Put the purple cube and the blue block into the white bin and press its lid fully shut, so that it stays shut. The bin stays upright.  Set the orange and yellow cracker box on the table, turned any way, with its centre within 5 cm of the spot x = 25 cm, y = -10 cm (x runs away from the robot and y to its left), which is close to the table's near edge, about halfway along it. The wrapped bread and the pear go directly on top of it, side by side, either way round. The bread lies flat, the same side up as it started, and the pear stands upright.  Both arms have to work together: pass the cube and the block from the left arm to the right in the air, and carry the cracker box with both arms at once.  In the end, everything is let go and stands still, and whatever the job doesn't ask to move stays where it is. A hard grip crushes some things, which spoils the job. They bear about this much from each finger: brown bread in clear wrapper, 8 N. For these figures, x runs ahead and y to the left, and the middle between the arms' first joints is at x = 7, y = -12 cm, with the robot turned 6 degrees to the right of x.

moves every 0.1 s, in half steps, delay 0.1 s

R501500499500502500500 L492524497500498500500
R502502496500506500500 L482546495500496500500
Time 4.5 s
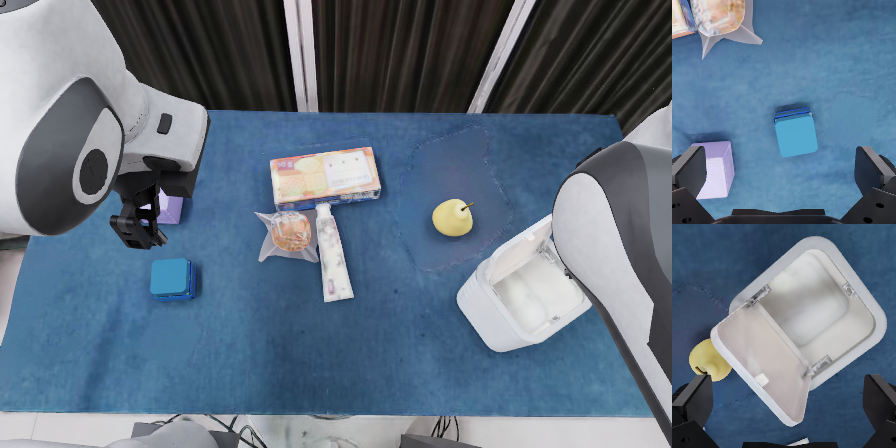C568 R572638299501600503488503401085e560555179 L446641309499600498491498400085e436554193

R503502494500508500500 L471574492500492500500
R505502490499512501500 L462596489500490500500
R506502489499512501500 L457606489500490500500
R506502489499510501500 L465582492499492501500
R506504486497512500500 L463582493499494501500
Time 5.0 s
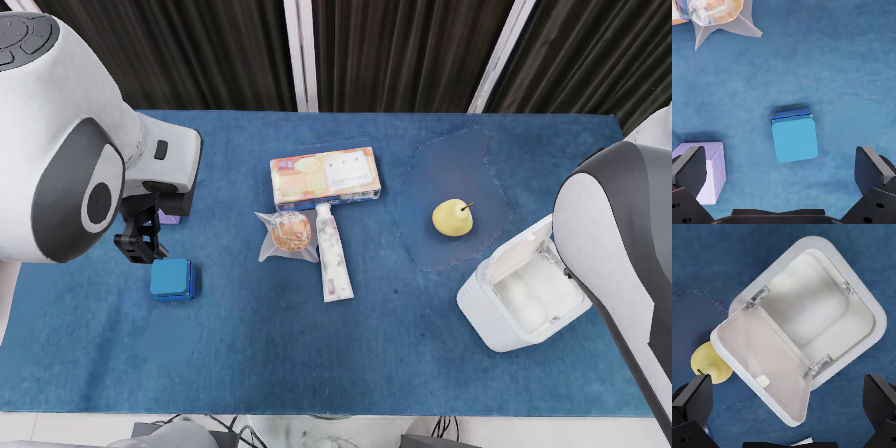C568 R573638299501600503485503401085e560555179 L443652308501600499495499400085e436554193

R506504483497514500500 L462584494498494504500
R506504480497516500500 L455596496498494504500
R506506480497512500500 L462584494498496504500
R505506479497512500500 L461588493497496503500
R505506476497514500500 L458592493497496503500
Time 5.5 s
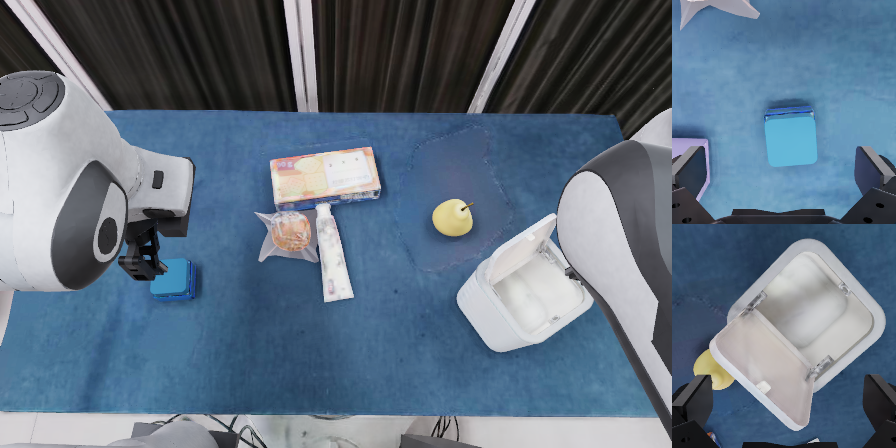C568 R574638298501600502479502402085e559555179 L438666306501600500501500400085e437552199

R505506476496516501500 L452600493497494503500
R502506476497512500500 L459584491496496504500
R502506476497512500500 L459588491496496504500
R501506477499512501500 L462584492
R499506476499512501500 L463582493497498503500
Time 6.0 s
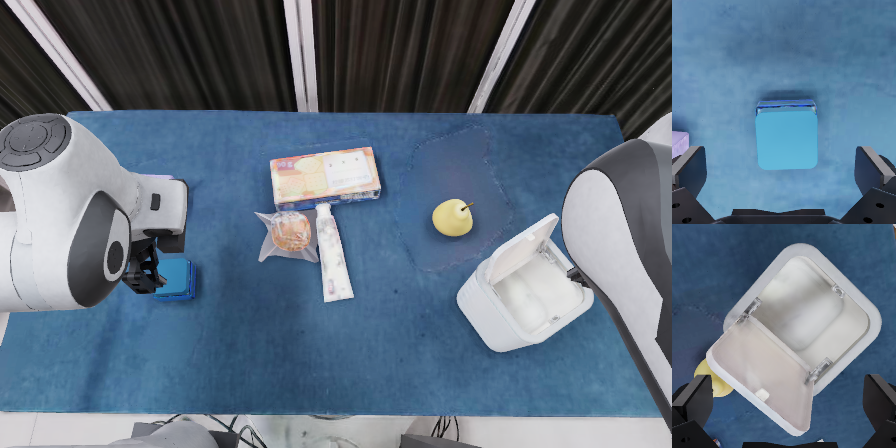C568 R575638298501600501473501404085e559555179 L432679306501600501506501400085e437549208

R499506476499510501500 L464578490
R499506476499508501500 L469566490
R498506477499508501500 L472556493494500503500
R498506477499508501500 L475548493
R497506479499508501500 L478542494
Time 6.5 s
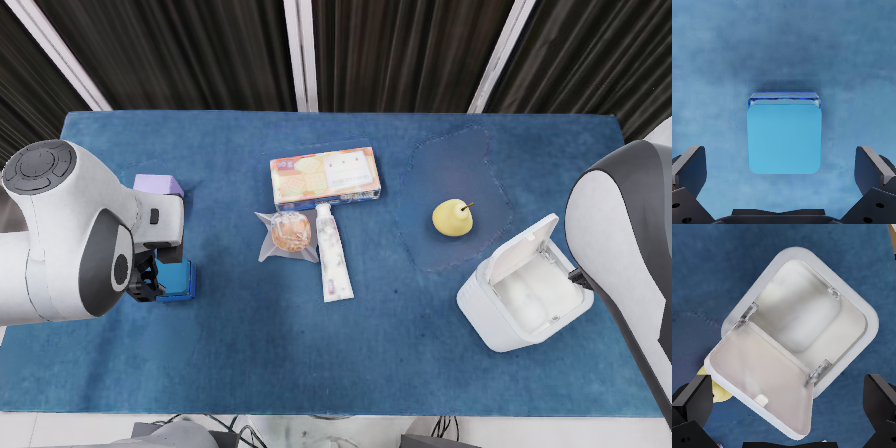C568 R575638297501600501470501405085e558555179 L429688305501600500509500400085e437547219

R497506479499508501500 L479538495497502503500
R497506479499506501500 L479536495
R497506479499506501500 L480536494
R495504480499506501500 L479536492497502503500
R495502486 L481534491
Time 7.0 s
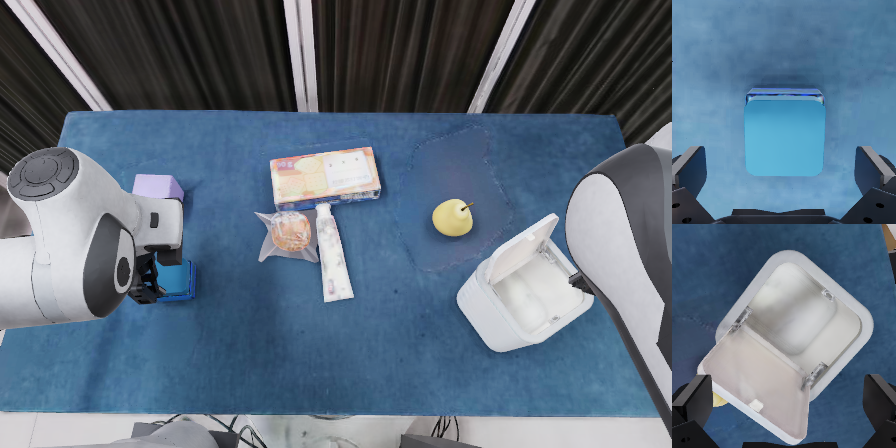C568 R576639295501600500468500405085e557556178 L428691305501600500510500400085e437546224

R496500493 L483528491
L485524492
L488520492
L486518494
R501502504 L487516495
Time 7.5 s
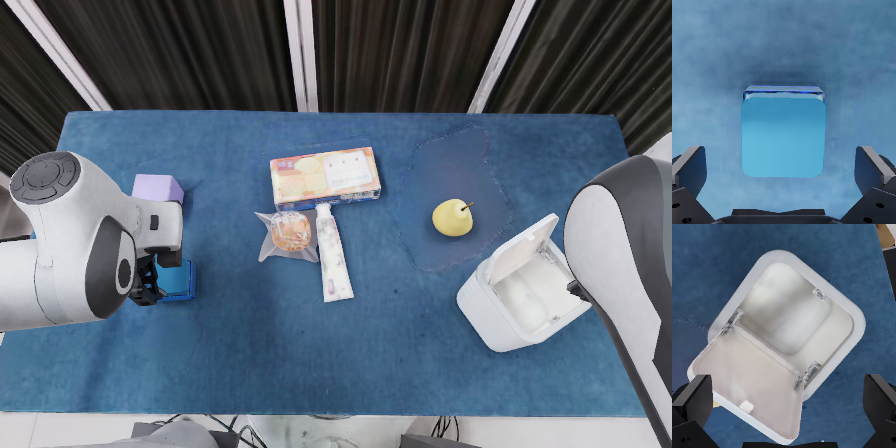C568 R575639293500600500466500406085e556557176 L427693304501600500510500400085e436546227

R501502504 L489516494
R501502504 L493512496
R501502504 L497508497
R501502504
R501502504
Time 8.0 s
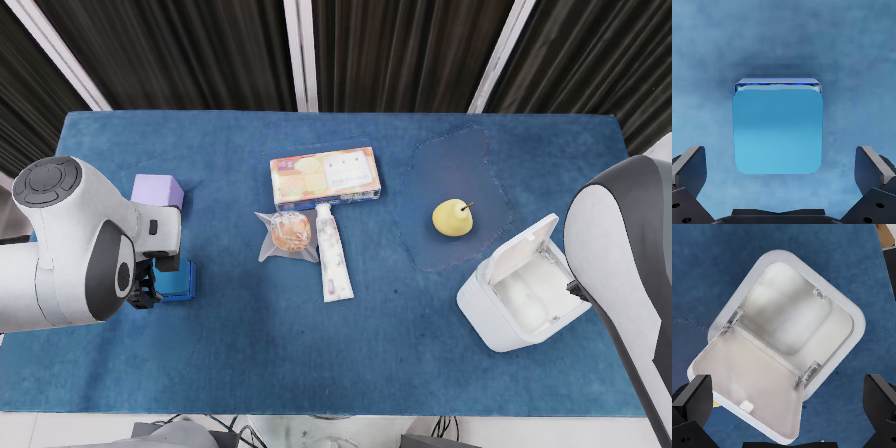C568 R575639293500600500466500406085e556557176 L425696303500600499509499400085e436546229

R501502504 L500494503
R501502504 L500494503
R501502504 L500494503
R501500504 L500494503
R501500504 L500494503
R501498504 L500494503
R501496504 L501494501
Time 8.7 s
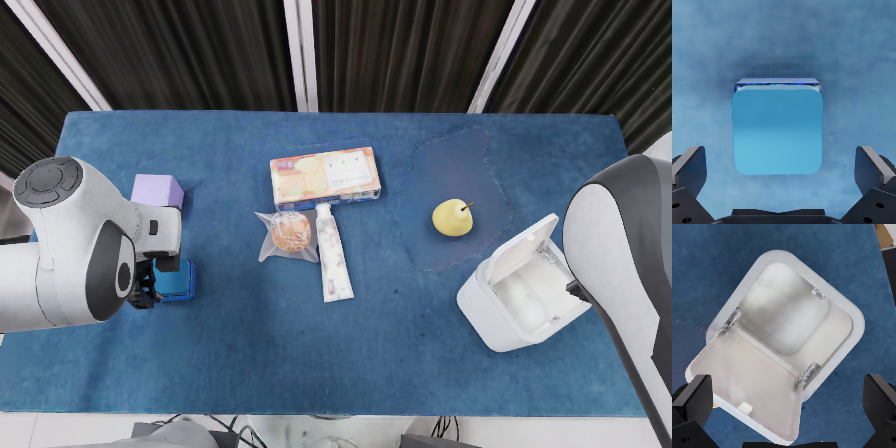C568 R575639293500600499466499406085e556557177 L425695304500600499509499400085e436546230

R501496504 L501496501
R501496504 L501496499
R500498503 L501496499
L501498499
L501498499
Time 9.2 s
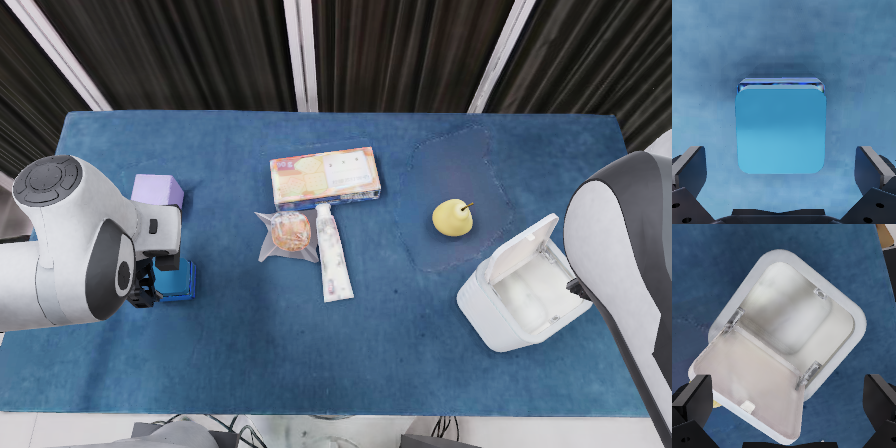C568 R575639294500600500466500406085e556556177 L425695304500600499509499400085e436546230

L501498499
L503498497
L503498497
L502498496
L502500496
L502500496
L502500496
L502500496
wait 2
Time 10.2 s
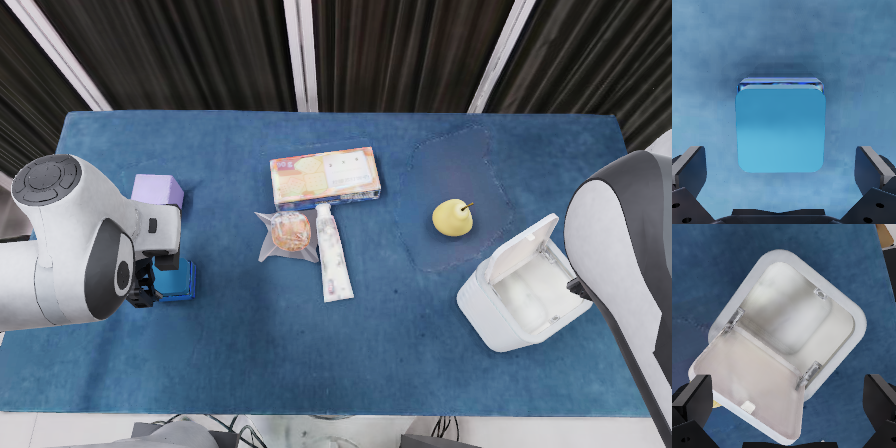C568 R575639294500600500466500406085e556556177 L425695304500600499509499400085e436546230

hold
L506528503501498499500
L511554509501496499500
L510572510
L510588510
L508590509497494500500
L503584509
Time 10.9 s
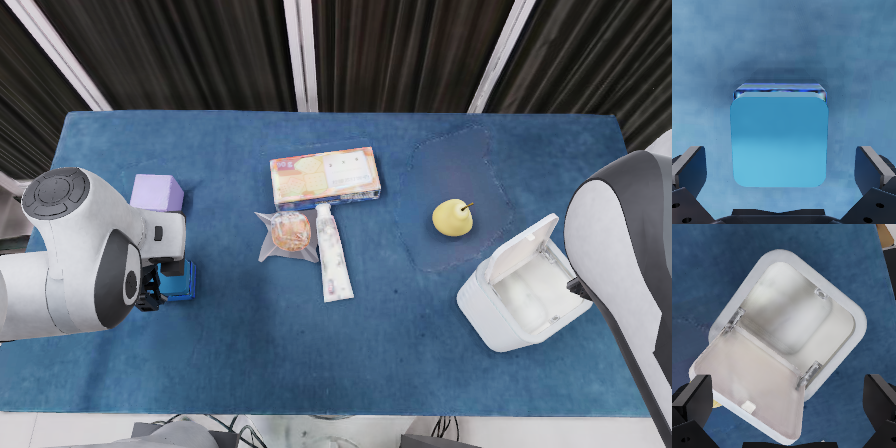C568 R575639294500600500466500406085e556556177 L426700304500600501509501400085e436547235

R490502504499502501500 L498568510
R480504508497506503500 L495552515
R461508514494510505500 L496538520
R448510521491514508500 L498528521
R434512529487518509500 L499522520500498500460
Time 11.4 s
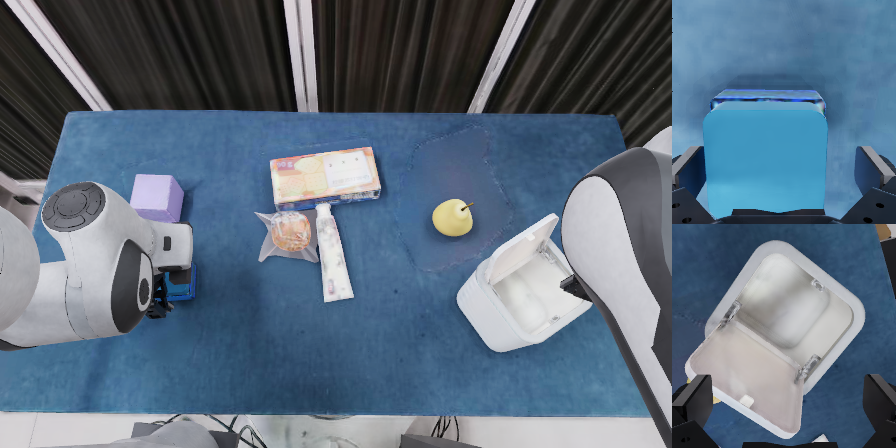C568 R572640295497600499463497407085e557555179 L426708302500600499510499400085e435549247

R424512533484520509500 L501520518500498500460
R417514537480522511500 L501520518500498500460
R414514537478522512500 L501522513500498500471
R414514537478522512500 L503524503497498500486
R414514534477522513500 L501520499497500500488e502508531
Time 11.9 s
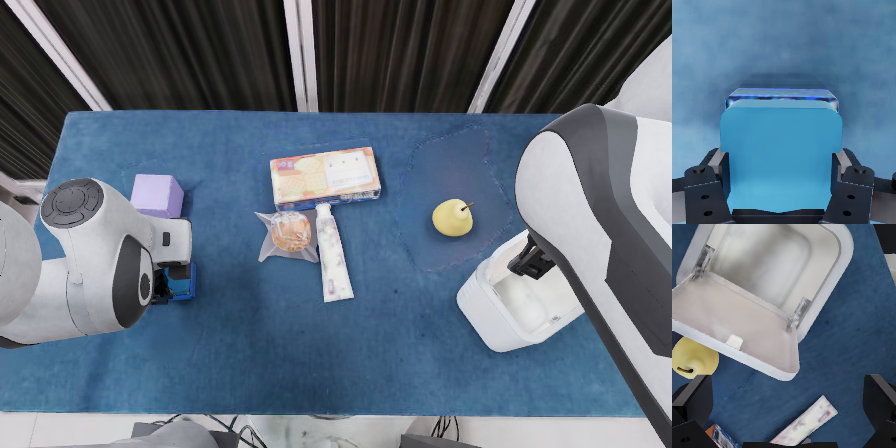C568 R557643301488599491452487413085e558551190 L426707304500600501510501401050e435549247

R414512534477522513500 L506496497497500500488
R413512532477522513500 L510470496497500500488
R418510530480522511500 L531448501500496492490
R424508527480520511500 L551428505503492483490
R436506522484516509500 L559422505505488479490
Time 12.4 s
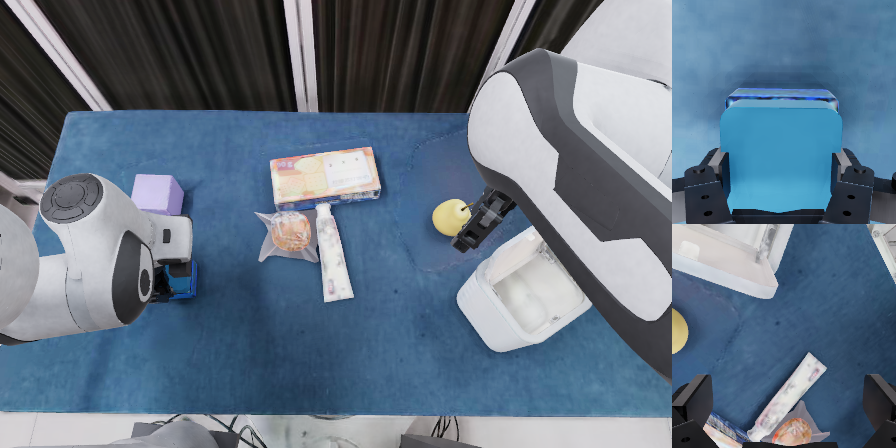C568 R542647307478596483442473423085e559547203 L428704306502600501511500401050e435548243

R440504518484514509500 L573424505507488472490
R440502518486514508500 L582430503508488468490
R440502518486516508500 L586438502510488466490
R437502518486516508500 L591442500508488465490
R436504519484514509500 L592444499507488466490
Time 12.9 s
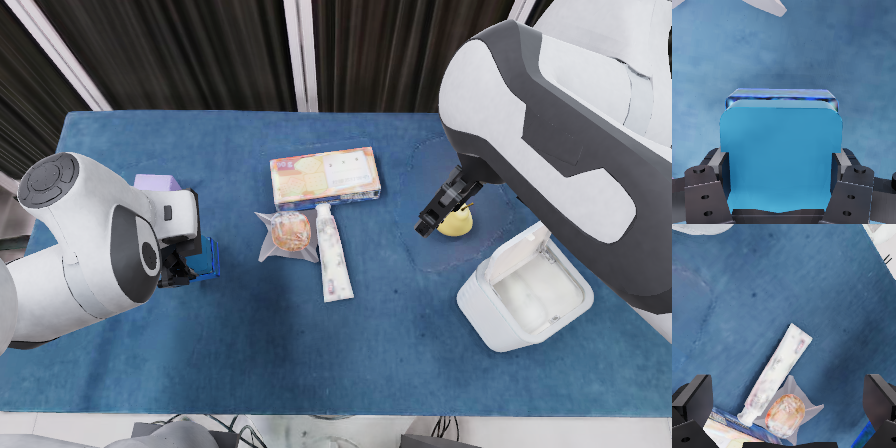C568 R532648311470593479436464432085e559546213 L442691310519598508519504402050e434546228

R437504520484514509500 L589444499505488465490
R436506522484514509500 L591444500507488463490
R437506523486514508500 L590442503508488462490
R436506522487514509500 L589442505510488464490
R436506522487514509500 L590442506508490462490e465510453
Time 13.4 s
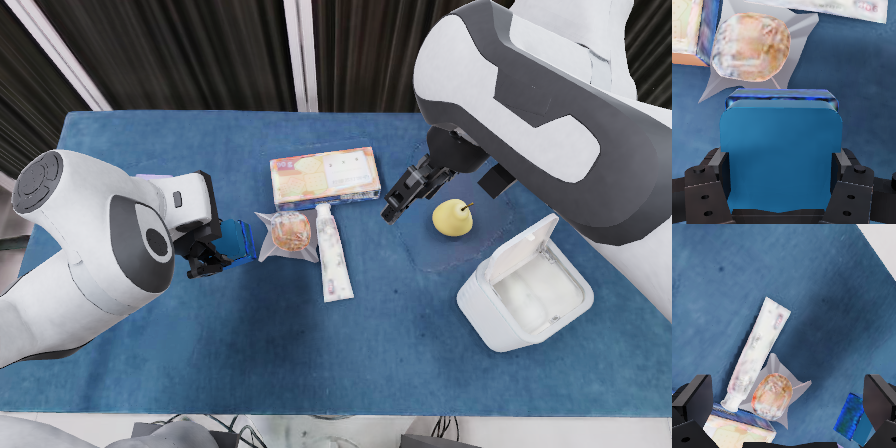C568 R522651315462589475433455441085e559547221 L457682314536592515528505404050e429547220

R435506525487516509500 L590440506508490462490e466510461
R437506526488516508500 L589440507508490465490
R437506526488516508500 L590440512508488465490
R437506526488514508500 L592438513508488465490
R437504526488514508500 L589440516508488465490
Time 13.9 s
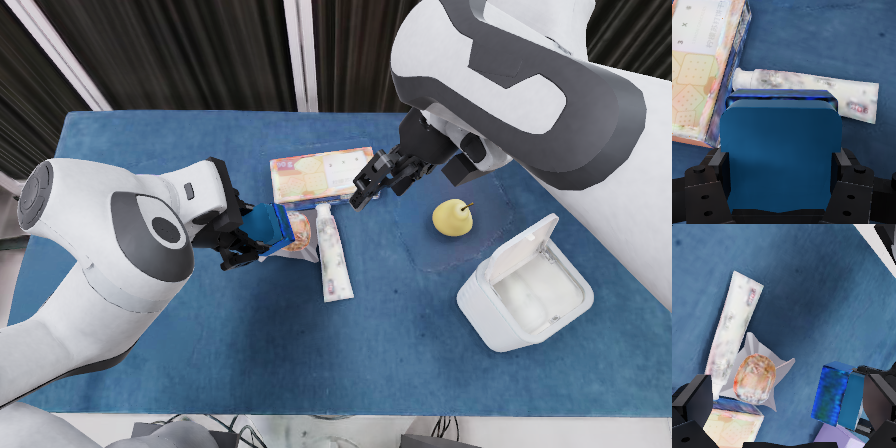C568 R511653319454584473431447452085e559547229 L474672316553581523536504407050e424548217

R443504523490512507500 L579444517510488466490
R450502519493512507500 L569450515508490471490
R457500515494510505500 L556456513508490476490
R466498513494508505500 L546462512506492480490
R471494510496506504500 L536468510506492483490
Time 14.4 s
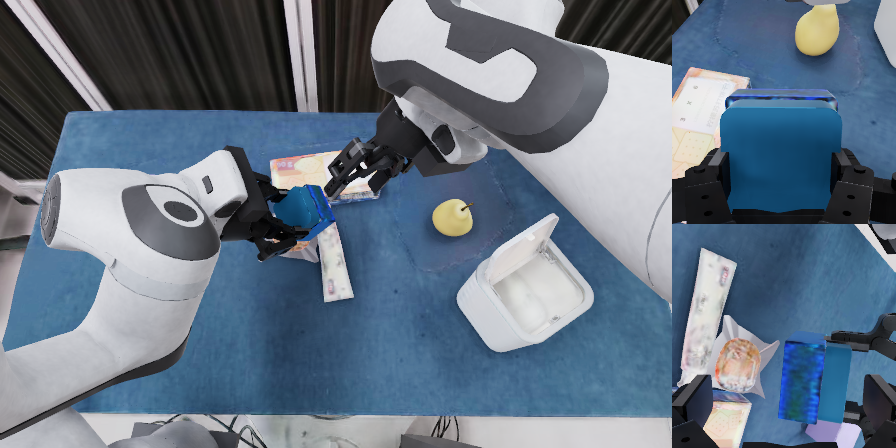C568 R504654322448581472430441460085e558549235 L488664319564570530541502409050e420549219

R474494508497504503500 L528472507505494485490
R476494506 L521476508505494487490
R476494506497504503500 L517480506503494489490e497502497
R476494506 L515482505502494490490e499500496
R479494506 L517482503502496490490
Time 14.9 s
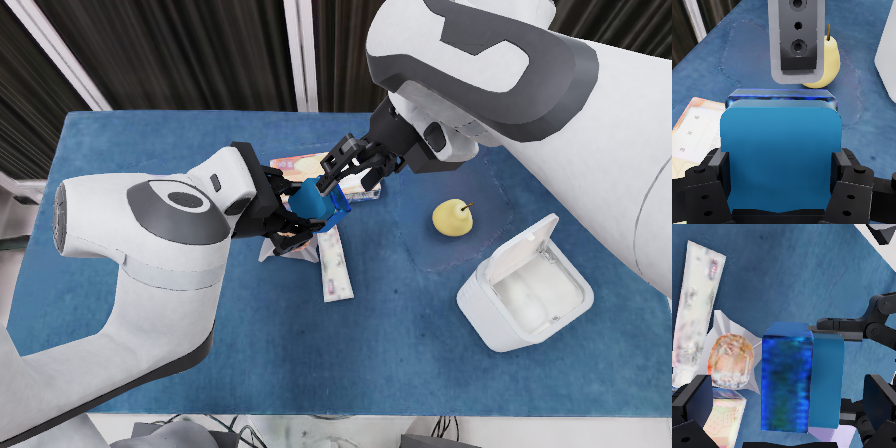C568 R502655323447580472430440462085e558549237 L492661321568565534544501410050e419549220

R479494506 L520482504502496490490
R480494505499502501500 L521484502503498492490
R481494504 L517488501502500493490
R484494504 L513492499
R486494502 L509494497
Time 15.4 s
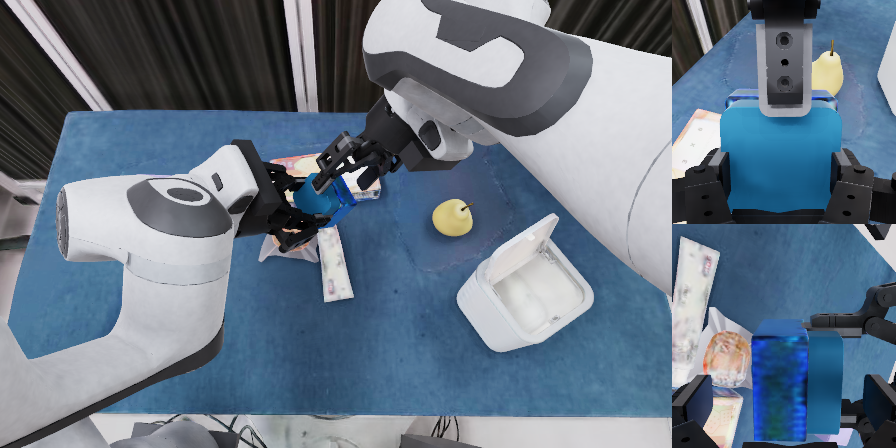C568 R500655323446579471430439463085e558549238 L494659322569563536546501411050e419549220

R486492502 L509496497
R489492502 L509496497
R493494501 L507496499
L504496499
hold
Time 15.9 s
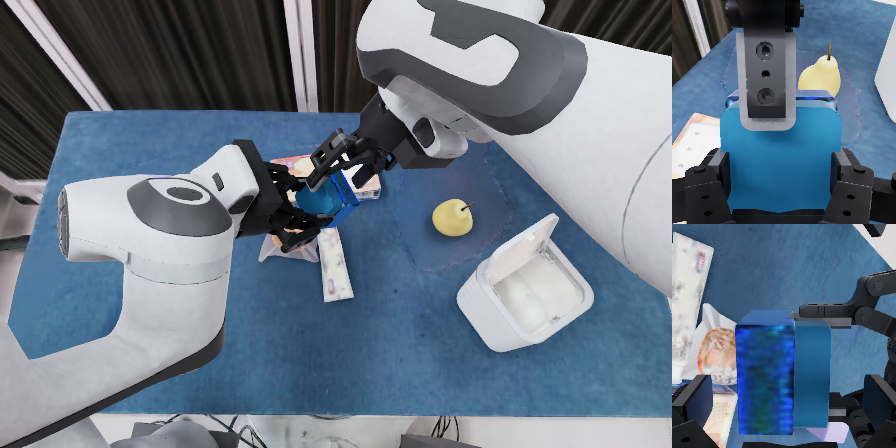C568 R498654324446579472430439463085e557549238 L495659321570562536545500411050e419549220

hold
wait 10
R506504500500500500490
R507506502500500500490
R507506502500500500460
R506504500500500500460
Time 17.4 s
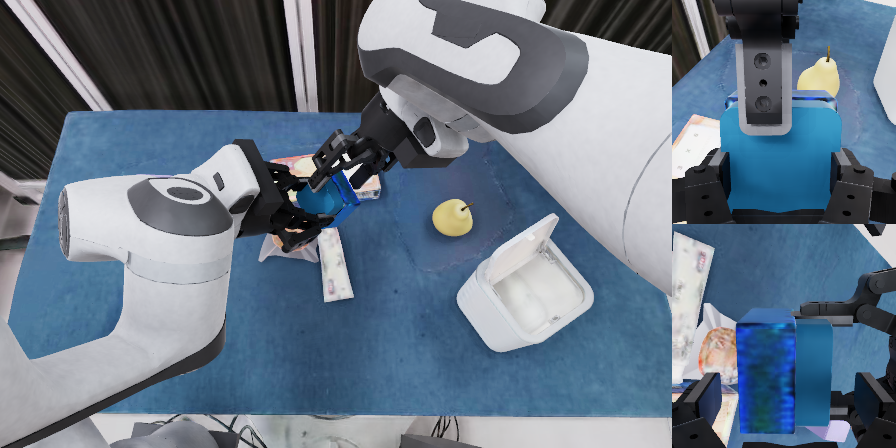C568 R499654324445579472430439464074e557549238 L495659321570562536545500411049e419549220

R503502500500500500460
R501502499500500500472
R501502499500498500487
R501502499500498500487
R501502499501498499487
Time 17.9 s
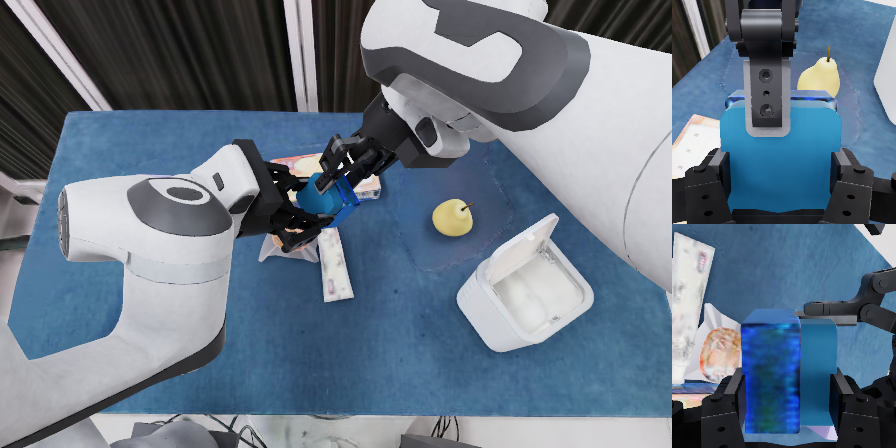C568 R499654324445579472430438465043e558550238 L495659321570562536545500411049e419549220

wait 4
L500500500500498500536
L500500500500498500536
L500500500500500500536
L499502499500500500523
L497504500499500501511
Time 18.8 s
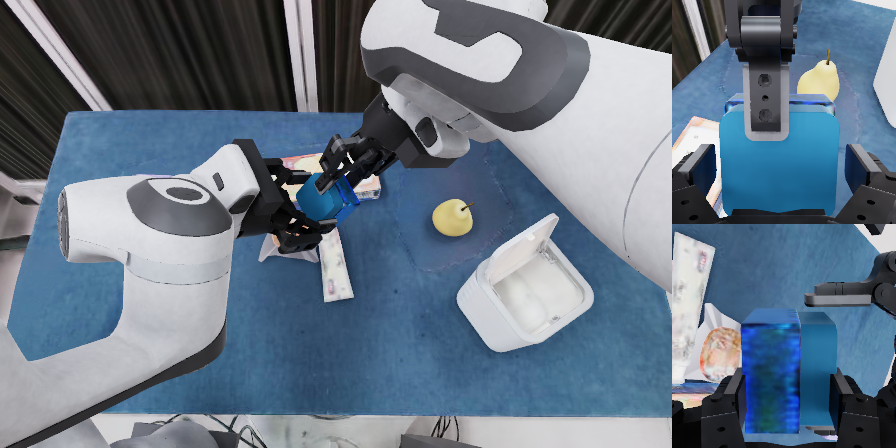C568 R499655324445579472430438464043e558550238 L495658321571561536546500411085e419549219

L497506500
L497506500
L497506500
L497506500
L497506500
L497506500
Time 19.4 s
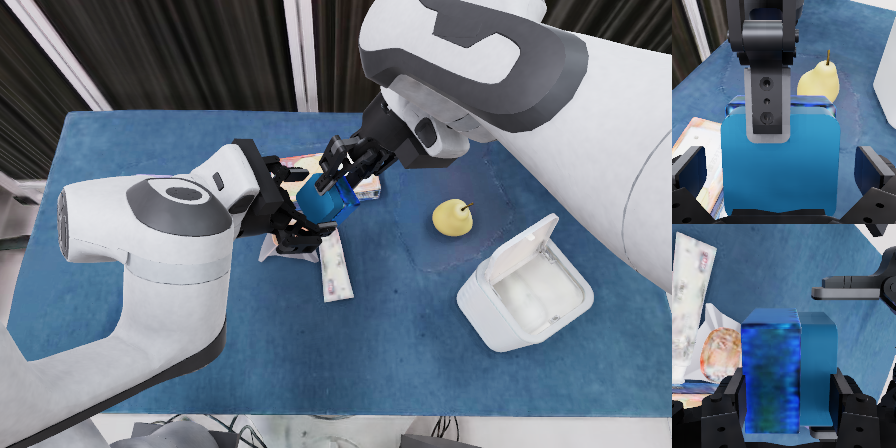C568 R499655324446579472430439464043e558550238 L495658321571561536546500411085e419549219

L497506500
R525490509 L476502489
R552482520 L454498477
R568472500502500496490 L433498478500502506500
R574460474503500494490 L420494479501504507500
R574450447505498490490 L416492480501506507500
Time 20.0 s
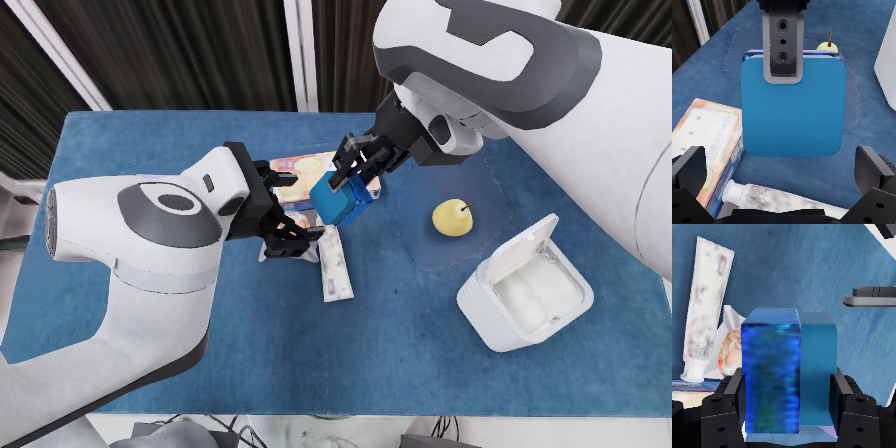C568 R507655326448581472428441463043e558549236 L487660320567566534545500411085e418550216

R554454447504498493490 L443488482501506501500
R551454428507498490490 L446498492500508506500
R551458417509498489490 L448510502498512513500
R558460407508498488490 L440522512495516518500
R551466420506500489490 L450520514494512517500
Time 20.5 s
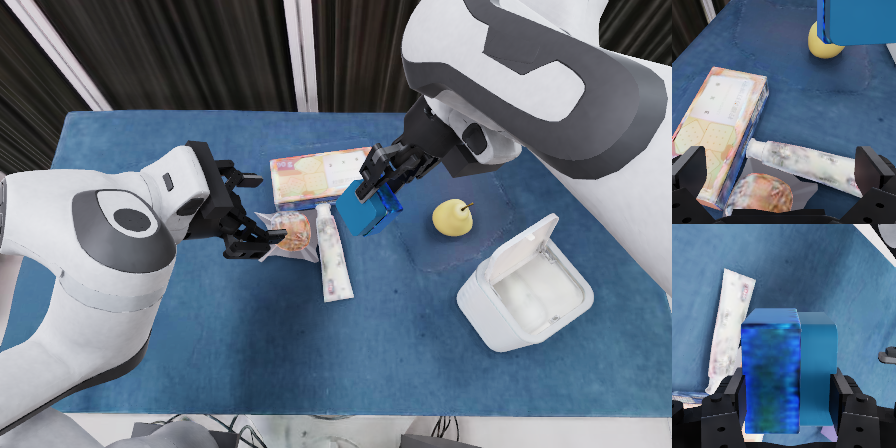C568 R515649317454585475426447459043e559547224 L475661319564570532541504409085e417551209

R554464417506502489490 L444528519492512518500e550480533
R557464417508502488490 L438534528491514522500
R561462410506502486490 L431540534489516527500
R551468423506502489490 L445536532489514524500
R551466420506502489490 L444538533488514525500
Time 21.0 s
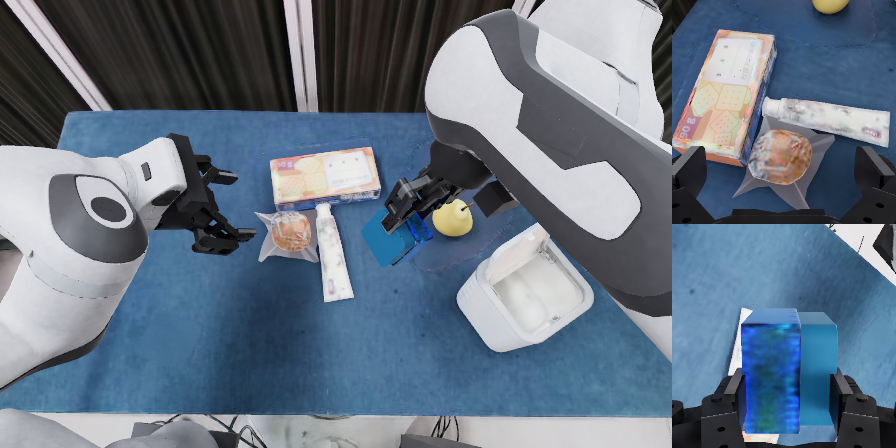C568 R523645306460589478423454455043e559547208 L465664321558577527536506407085e421550210

R554466417506504486490 L441540533489516527500
R560466412508504485490 L434542534488518528500
R551470425508504488490 L444534531489514524500
R554470423509506486490 L439536532489514524500
R559472420508506485490 L437538532488514525500
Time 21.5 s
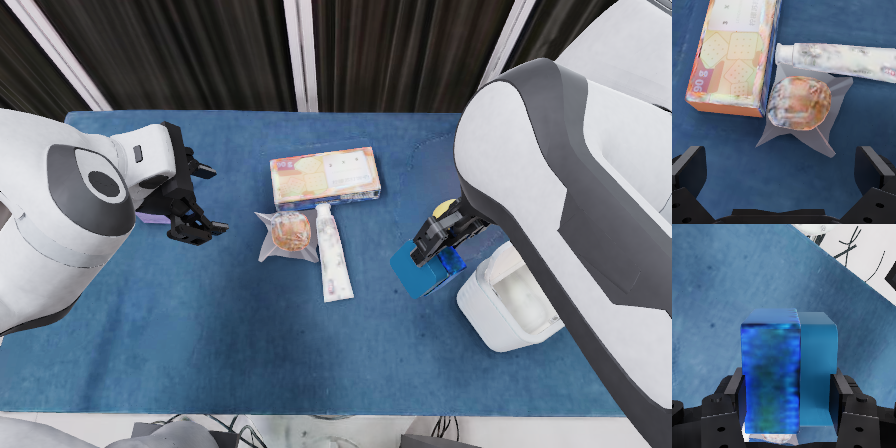C568 R532639293468593482421463451043e558551189 L453670326546586520527508404085e427547219

R568472415509506483490 L429540536488516528500
R556478428506506486490 L444534531488512522500
R567490443510506485490 L439536532489514524500
R581502455511504482490 L435538533488514525500
R595512461511504479490 L427540536488516528500
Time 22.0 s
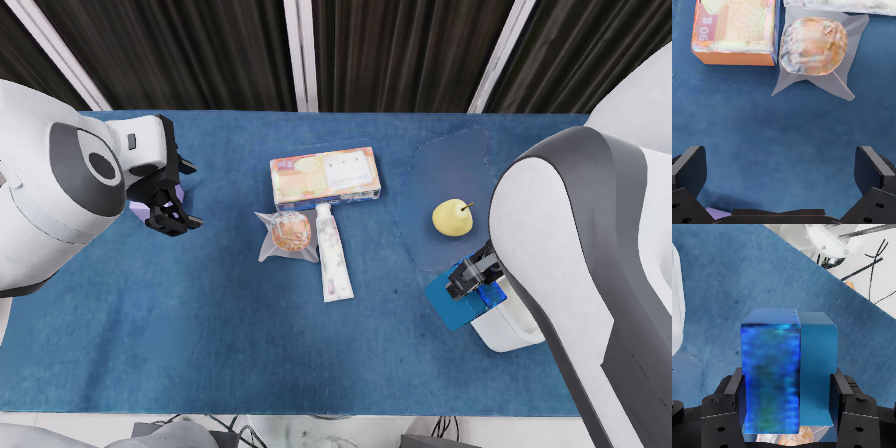C568 R543637283477597487418474449043e557558174 L442675330535593514519507402085e431547228

R575512469509504486490 L441532530491512522500
R574520488509502486490 L439534532489512524500
R575530507512502486490 L435536533489514524500
R583540521512500483490 L428538537488516528500
R569534518508502488490 L438534533491512522500
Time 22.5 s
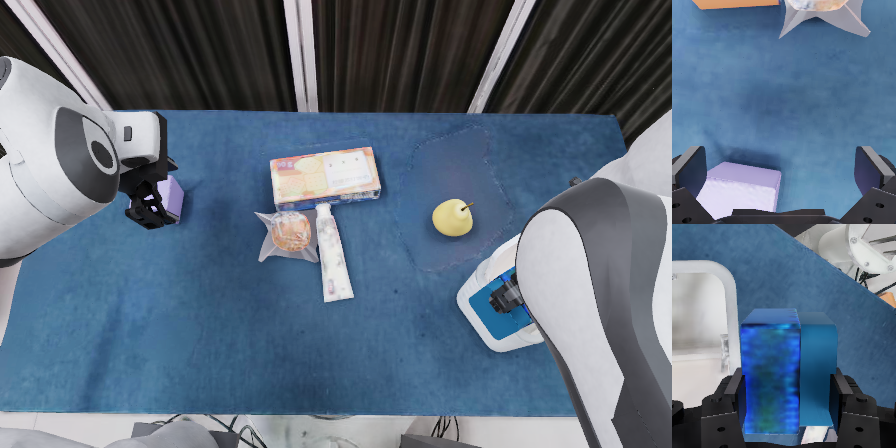C568 R555640282486599492416484448043e555561169 L432680333524597508512506401085e433547236

R569538521506502489490 L437534535491512525500
R567536525506502489490 L438534533492512524500
R565538529505500490490 L438532533492512524500
R561536528502500490490 L442530535495510521500
R550530522499502493490 L452526531495508518500
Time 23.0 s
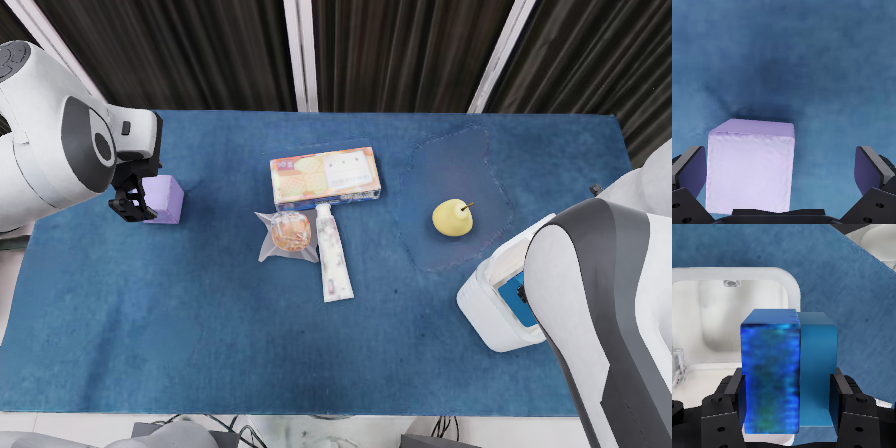C568 R567647287495600499416495446043e552560171 L421685336511599502504502400085e434548246

R543526517500502494490 L458522528495506515500
R538520514 L462518524497506514500
R535518511499502496490 L465516524498504513500
R534514510 L468514522500504511500
R531514510499502496490 L470512520498504510500
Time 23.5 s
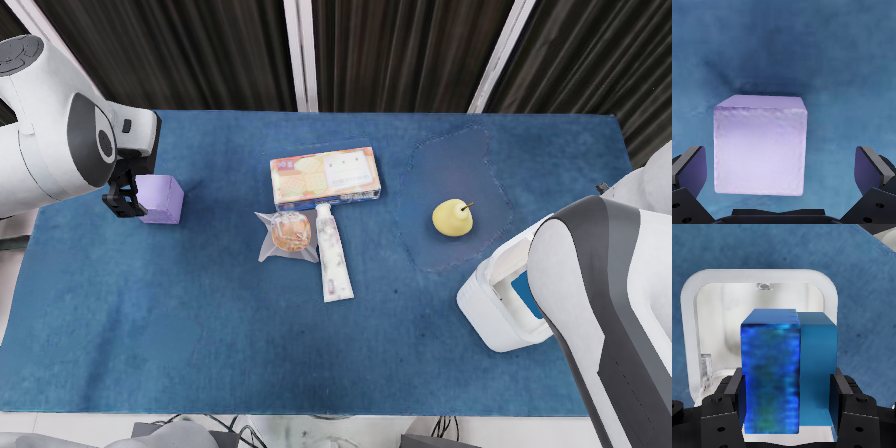C568 R572650290498600499416498446043e552558176 L417687338505600501501501400085e435550250

R531514510 L470512520498504510500
R531514510500504497490 L470512520498504510500
R529514508 L470512520498504510500
R524510505 L475512518498504510500
R520508501 L478510518500502508500
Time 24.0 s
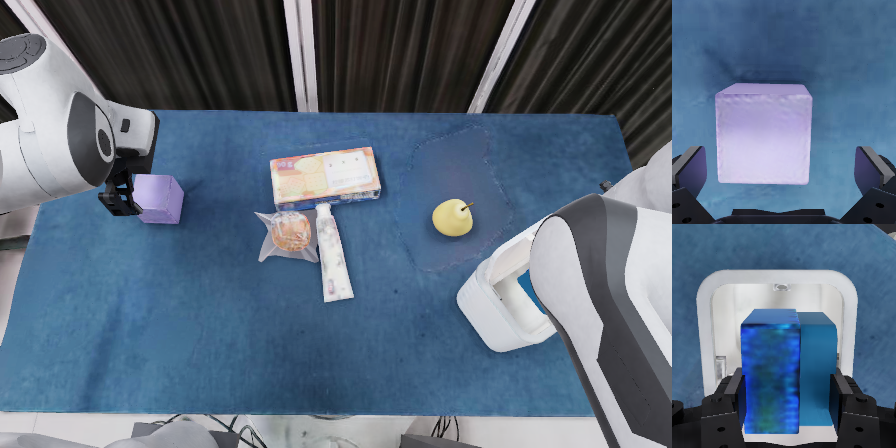C568 R574652292499600500416500446043e552556178 L415688339503600500499500400085e435550252

R517506501 L482508516498502507500
R516504499 L482506516500502506500
R516504499 L484506515500502506500
R514504500 L484506515500502506500
R510504502 L485506514
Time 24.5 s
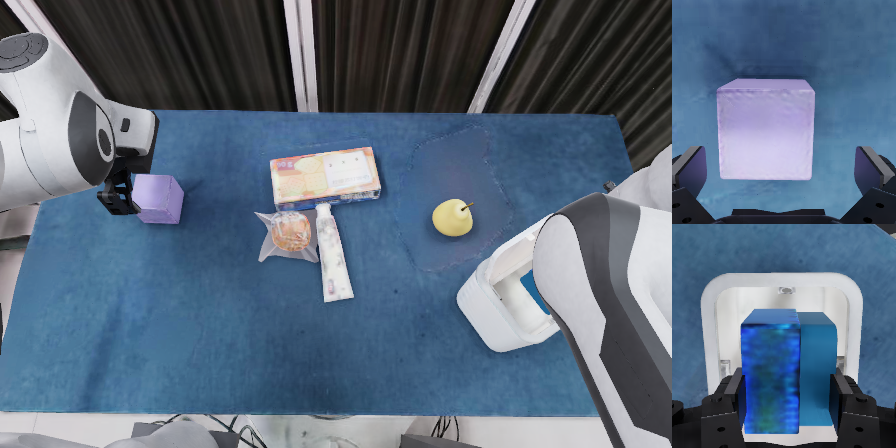C568 R576652291499600500415500447043e552556179 L414688340502600500499500400085e435550253

R504502502 L490506510
L494506505
hold
R499496501
R497496503 L503496497
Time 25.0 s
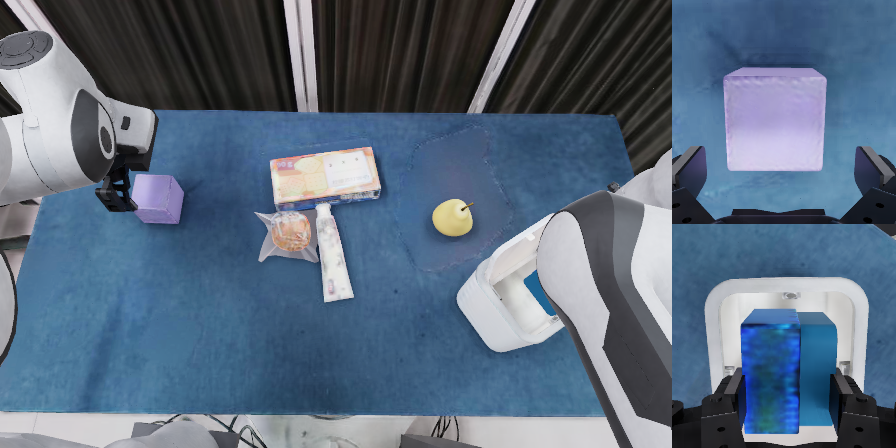C568 R577653291499600500415499447043e551555180 L412690341500600499498499400085e435551255

R497496503 L503494497
R497496503 L503494497
R499496501 L503494497
R499496501 L503494497
L503494497
L503494497
L503494497
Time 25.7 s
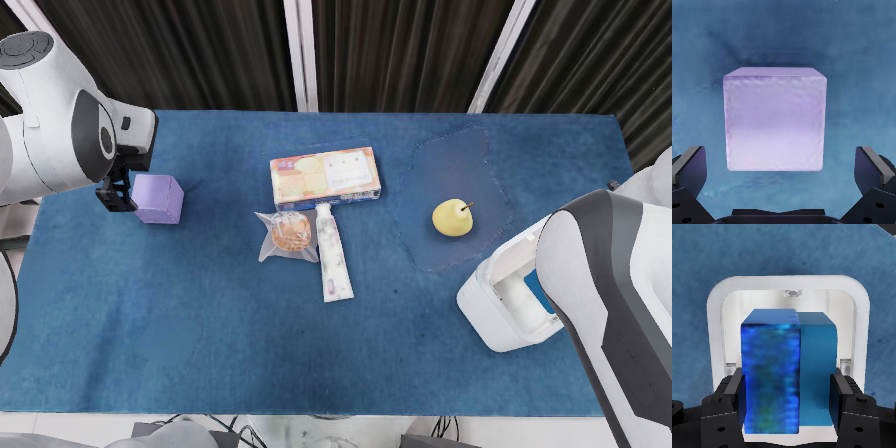C568 R576653292500600500415500447043e551555180 L412689341500600499498499400085e435551255

L503494497
L503496497
L503496497
L503498497
L503500494
L503502494
L503502494
L503502494
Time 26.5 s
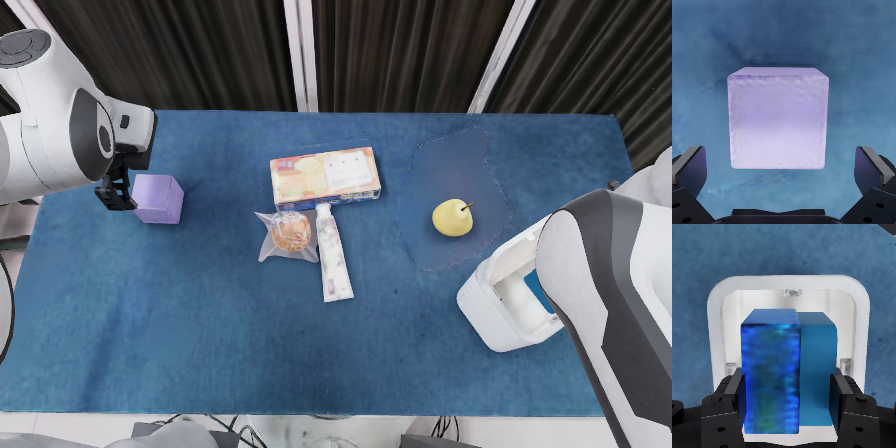C568 R576653292500600500415500447043e551555180 L412689342500600500498500400085e435551255

L503502497
hold
hold
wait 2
R493524510501500499490 L511526506
R485550519 L522554512
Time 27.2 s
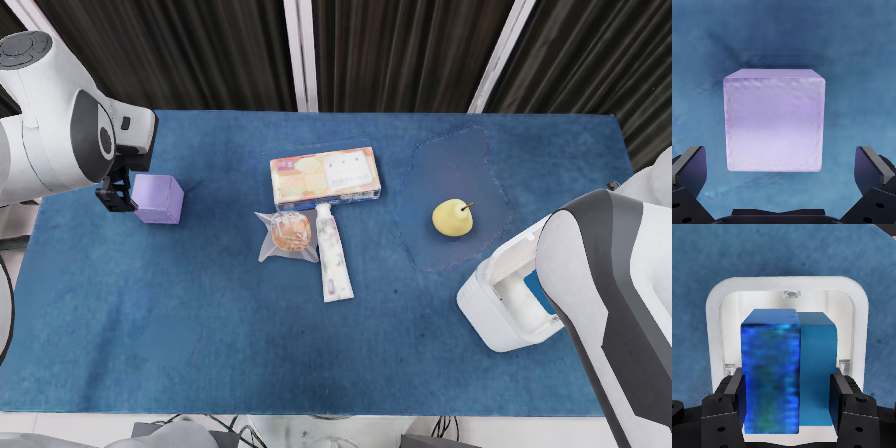C568 R576653292500600500415499447043e551555181 L413689341500600500498500400085e436551255

R485550519 L521552513
R488572514 L516568515
R490584510 L508578517
R493594504 L501580516
R493600498 L494578514
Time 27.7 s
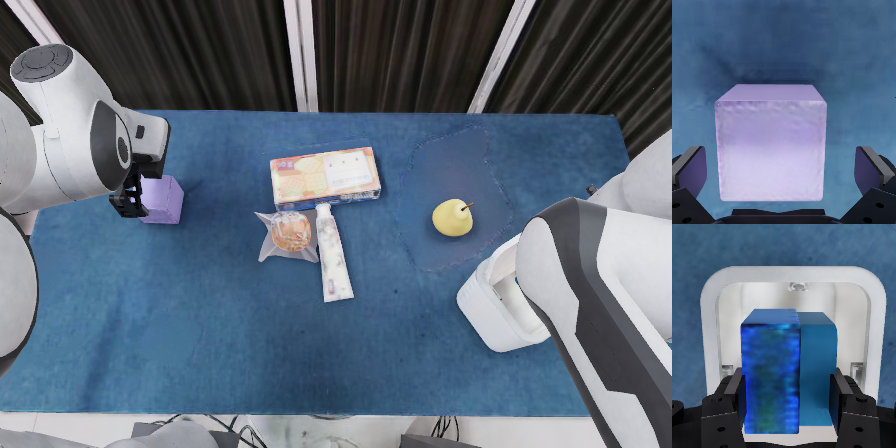C568 R576662294501600499416501446043e552552187 L416696341500600499498499400085e437553260

R492598497 L490564512
R492594497 L485552514
R490580498 L487536515
R490570501 L489528518
R492552500 L491522519503498497461
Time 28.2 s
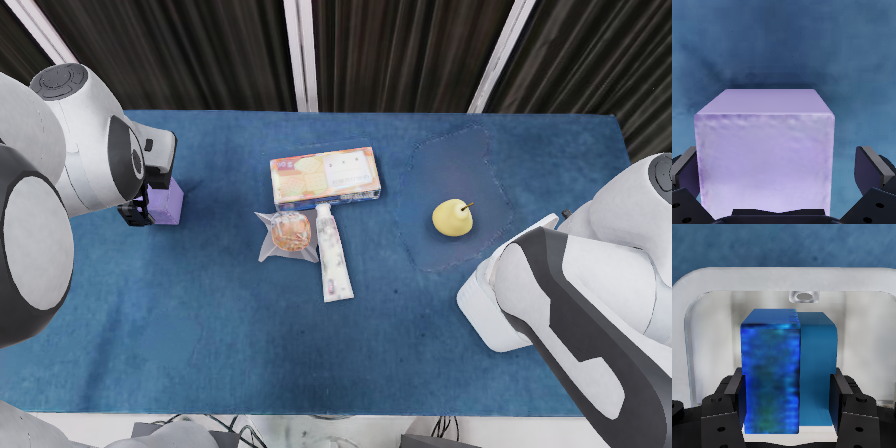C568 R576677293501600499416500446043e555549197 L415702340499600498498498400085e438555265

R494540497 L491522519503498497461
R494526497 L492522518503498497464
R494518497 L492522518501500499479
R494512497 L494508514501500499486
R494510497 L495492513500500500486
